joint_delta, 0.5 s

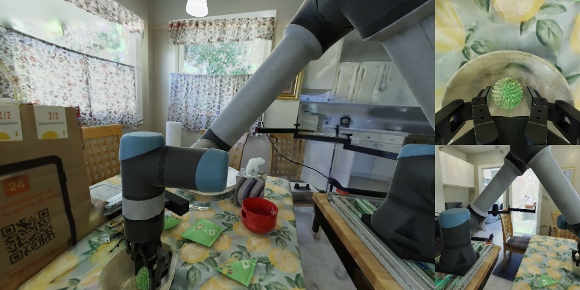R joints -177 -49 102 -143 -90 119, 603 168 37, -1 0 -100, -90 44 1, 48. Camera 426 452 395, 15 -97 -21, -98 -16 7

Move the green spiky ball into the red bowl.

R500493500507500500464
